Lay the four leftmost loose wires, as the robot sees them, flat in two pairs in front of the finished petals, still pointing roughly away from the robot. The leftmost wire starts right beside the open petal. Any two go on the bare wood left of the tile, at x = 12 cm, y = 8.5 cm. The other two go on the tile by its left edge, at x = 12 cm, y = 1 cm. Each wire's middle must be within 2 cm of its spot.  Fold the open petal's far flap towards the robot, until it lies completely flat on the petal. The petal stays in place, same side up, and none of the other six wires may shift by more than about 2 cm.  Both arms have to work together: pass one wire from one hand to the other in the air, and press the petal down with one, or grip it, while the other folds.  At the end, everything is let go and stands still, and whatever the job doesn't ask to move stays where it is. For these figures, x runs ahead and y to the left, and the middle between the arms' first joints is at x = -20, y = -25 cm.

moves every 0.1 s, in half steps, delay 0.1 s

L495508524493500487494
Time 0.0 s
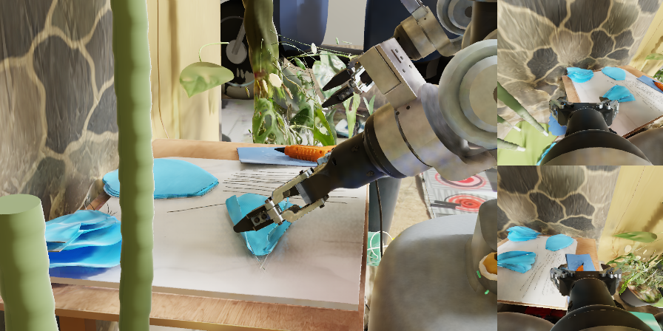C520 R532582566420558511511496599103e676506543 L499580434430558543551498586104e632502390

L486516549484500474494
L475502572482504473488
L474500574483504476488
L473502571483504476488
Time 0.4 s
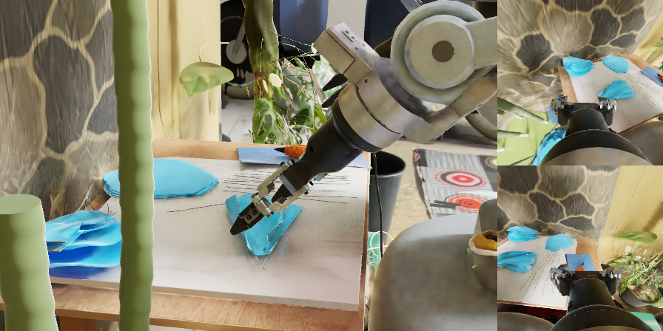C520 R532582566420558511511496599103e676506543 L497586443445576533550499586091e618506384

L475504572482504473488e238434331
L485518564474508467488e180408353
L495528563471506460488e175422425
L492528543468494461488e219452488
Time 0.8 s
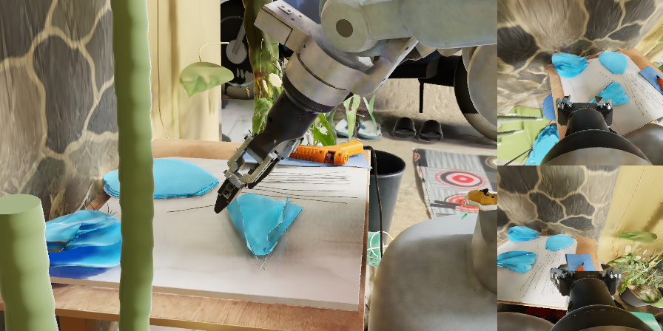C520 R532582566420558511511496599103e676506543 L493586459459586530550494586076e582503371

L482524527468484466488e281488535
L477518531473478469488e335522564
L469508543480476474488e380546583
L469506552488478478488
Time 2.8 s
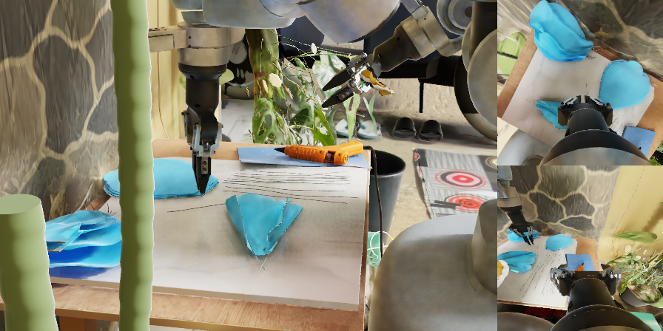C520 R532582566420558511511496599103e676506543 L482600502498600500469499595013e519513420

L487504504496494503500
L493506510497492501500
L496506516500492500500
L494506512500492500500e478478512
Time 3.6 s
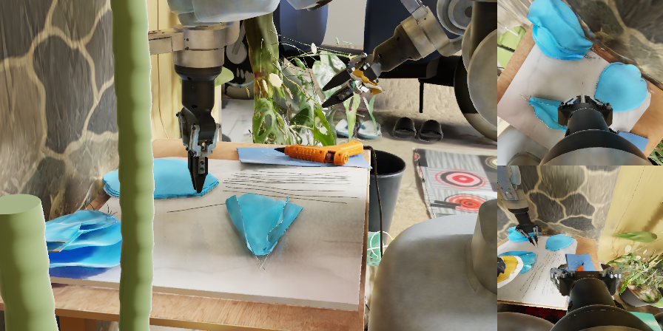C520 R532582566420558511511496599103e676506543 L479601504497600498462501592013e512507423

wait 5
L500512500
L501522498500502500500
L504526496
L504520496e491488500
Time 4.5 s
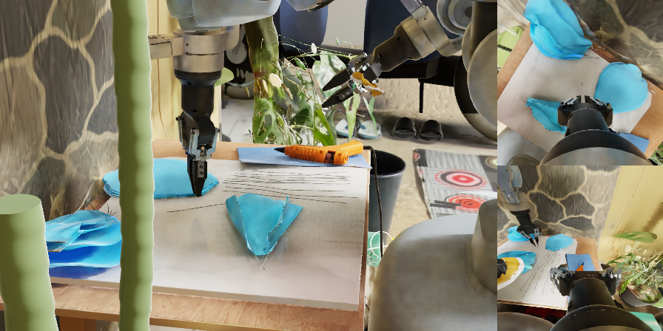C520 R532582566420558511511496599103e676506543 L479604505497600498462500593013e512507424

L503516499e486482502
L496512496
L496512494
L501510498
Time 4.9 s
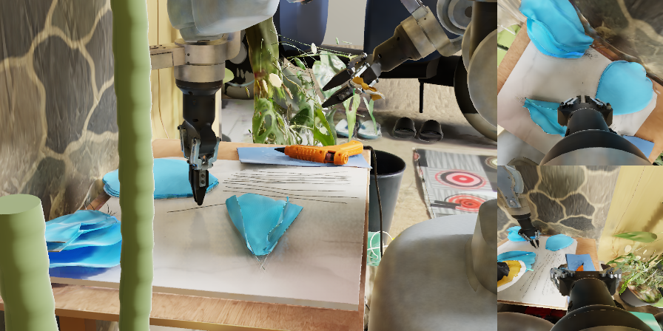C520 R532582566420558511511496599103e676506543 L479607504497600498462500593013e511506424

L501510498
L503510499
L503510499e495492502
L503508499e493492501
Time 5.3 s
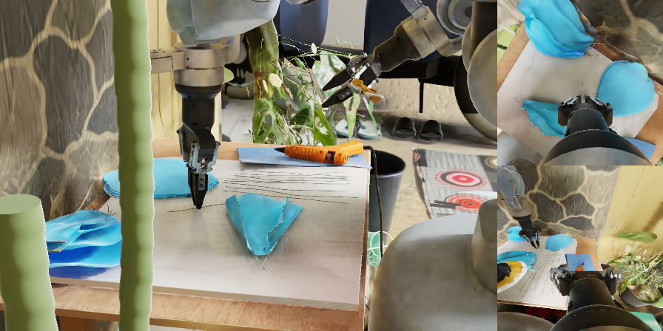C520 R532582566420558511511496599103e676506543 L479608505497600498462500593013e511505425

L503506499
L504506497
L504506497
L504506497
L504506497
L504506497
L504506497
L504506497
L504506497
L504506497
L504506497
L504506497
L504506497500502500495
L504506497500502500495
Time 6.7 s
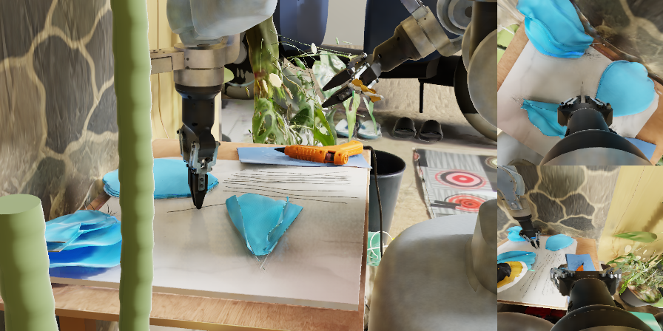C520 R532582566420558511511496599103e676506543 L479608505497600498463500593012e510505425

L504506497500502500493
L504506497500500500495
L504498497500498500495
L501490498500494500500
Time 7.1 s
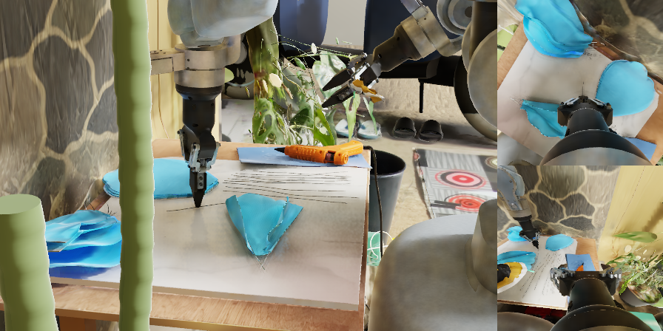C520 R532582566420558511511496599103e676506543 L479609505496600499463500593001e510505425

L499482502500490500500
L496476507500488500500
L496462507500490500504
L496452507500492500500
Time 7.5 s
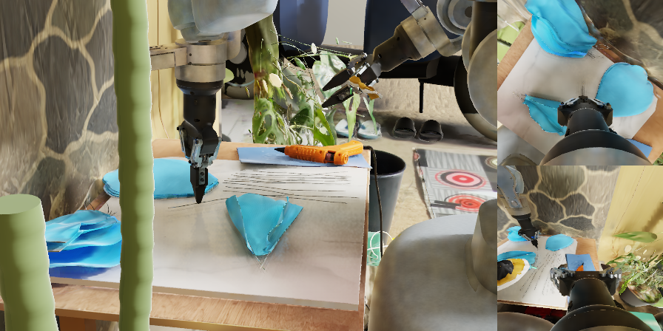C520 R532582566420558511511496599103e676506543 L480605505497600497456501590001e509504424

L492442503
L492438494
L490456488
L491478487
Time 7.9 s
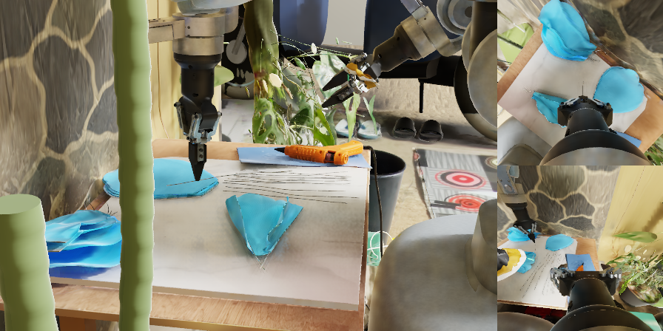C520 R532582566420558511511496599103e676506543 L479595504497600498454501589001e508501422

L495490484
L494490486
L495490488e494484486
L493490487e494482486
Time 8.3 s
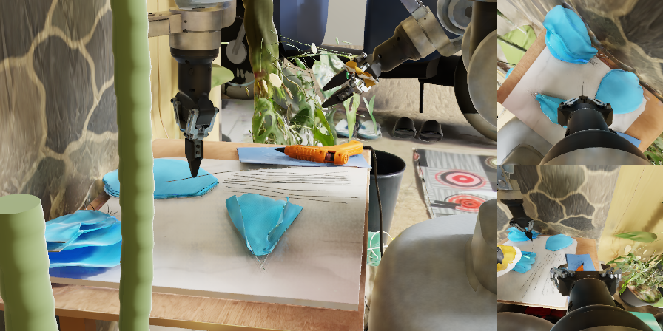C520 R532582566420558511511496599103e676506543 L478594501498600498454501589000e508499419

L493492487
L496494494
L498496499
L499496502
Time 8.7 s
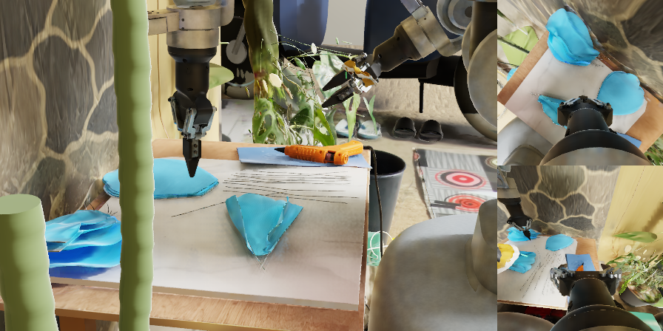C520 R532582566420558511511496599103e676506543 L478594499497600497454501589000e508498418

L497496501
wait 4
L505514507502492501514
L509524513502484501513
L515530514501484498510
L512524513499488497500
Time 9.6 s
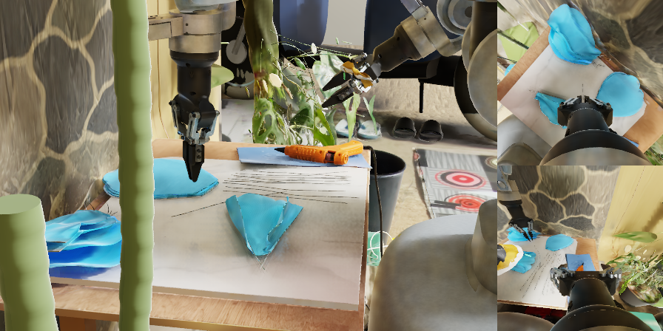C520 R532582566420558511511496599103e676506543 L479597501497600498447500585012e508500419

L505516507498492499500
L505514507500494500500
L504516504500494500500
L506516505500492500500
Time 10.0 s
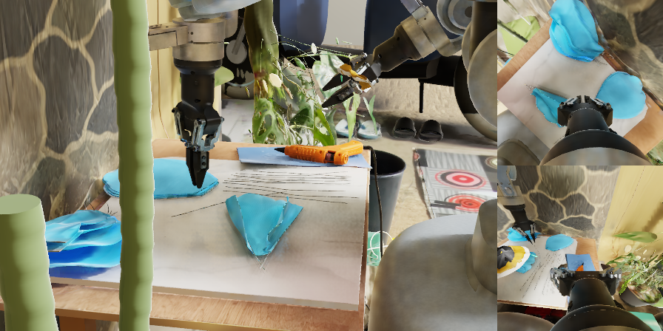C520 R532582566420558511511496599103e676506543 L480599502497600498443500582012e509502421

L505516507500492500500
L505516507500494500500
L504512504
L504506502
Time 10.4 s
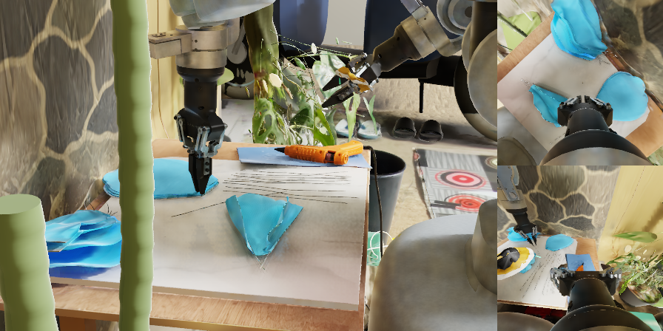C520 R532582566420558511511496599103e676506543 L481602503497600498440500580012e510503422

hold
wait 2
L498516499
L496530498
L497532496
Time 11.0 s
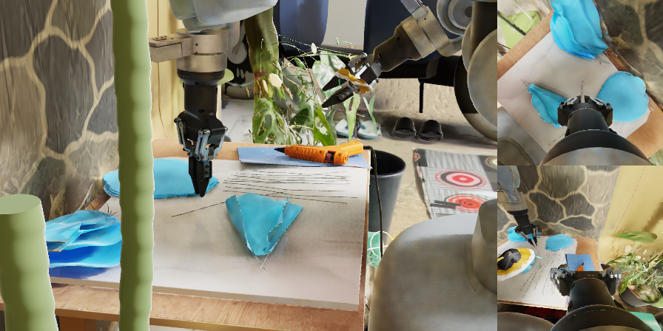C520 R532582566420558511511496599103e676506543 L480604503497600498440500580012e510504423

L502526496
L501516498
L503512499
L500508500
